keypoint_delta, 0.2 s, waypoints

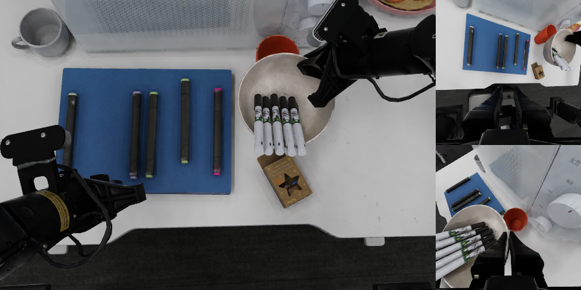R 139 709 293, -56 80 23, 56 16 81, 6. L -144 639 87, 27 91 31, 94 -32 11, 21. Camera 856, 0 97 23, 100 0 0

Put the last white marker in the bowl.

R542498502503500508498500496 L499505499501501501492502500
